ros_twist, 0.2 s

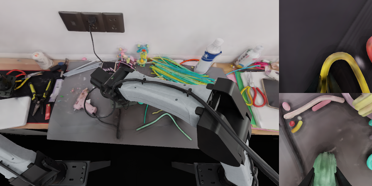R 279 78 40, 24 4 -97, 20 -98 1, 20. L 359 686 2, 20 54 -82, 98 -7 19, 8. Camera 59 4 557, 46 1 -89, 2 -100 -1

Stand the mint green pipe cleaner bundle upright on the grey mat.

right_twist: {linear: {x: 0.003, y: 0.004, z: 0.068}, angular: {x: 0.02, y: -0.01, z: 0.00}}
right_gripper: {position: 0.016}
left_twist: {linear: {x: 0.001, y: -0.003, z: 0.006}, angular: {x: 0.00, y: 0.00, z: 0.00}}
left_gripper: {position: 0.023}
